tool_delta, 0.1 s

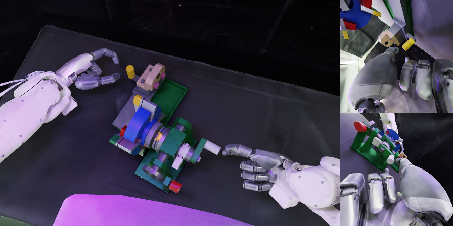R 141 682 188, -97 1 26, -1 -100 -1, 39, tips -47 -69 201, -43 -115 201, -21 -75 99, -2 -79 92, 15 -87 82. L -155 704 439, 87 48 10, -16 7 99, 36, tips -48 75 198, -47 121 200, -20 75 102, 0 77 96, 19 83 84. Camera 796, 0 92 40, 100 0 0

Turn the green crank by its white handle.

R500500500500500500502t500500500l500500500 L500502503498500501500m500500500r500500500
